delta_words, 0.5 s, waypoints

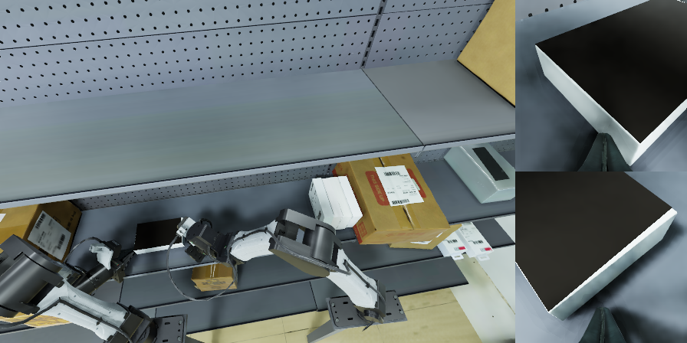R -250 791 334, -70 59 40, 50 -1 87, 0. L -439 795 300, 47 39 79, 86 -2 -50, 0. Camera 807, -2 78 62, 100 2 0

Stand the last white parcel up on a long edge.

R left 36 up 8 near 3 ccw 2 tipleft 5 L right 21 up 4 away 6 tipnear 1 tipright 2
